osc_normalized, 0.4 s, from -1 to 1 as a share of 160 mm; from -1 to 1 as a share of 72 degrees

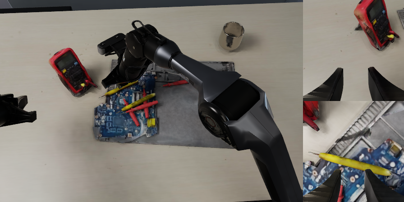R 397 62 59, 13 28 -95, 58 -80 -16, 28. L 286 311 166, 72 -14 -68, -19 -98 0, 29. Camera -18 -3 715, 46 -2 -89, -4 -100 0

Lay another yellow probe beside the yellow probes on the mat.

[-0.001, -0.004, -0.008, 0.090, 0.188, -0.568, 0.42, 0.000, 0.000, 0.000, 0.000, 0.000, 0.000, 0.40]
